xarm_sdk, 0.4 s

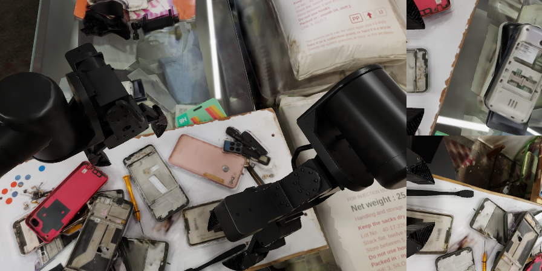R 202 -58 40, 1 54 -84, 100 -2 0, 56. L 452 24 29, 8 0 -100, 14 -99 1, 105. Camera 148 6 621, 41 -19 -89, -43 -90 0
right.set_servo_cartesian([202.0, -58.0, 40.3, 179.7, -32.7, 89.2])
right.set_gripper_position(452)
left.set_servo_cartesian([452.1, 24.3, 28.9, 179.4, -4.5, 8.0])
left.set_gripper_position(850)

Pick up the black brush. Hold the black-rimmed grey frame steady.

right.set_servo_cartesian([191.9, -55.0, 35.4, 180.1, -32.6, 89.5])
right.set_gripper_position(443)
left.set_servo_cartesian([452.5, 23.3, 25.3, 180.0, -4.3, 8.0])
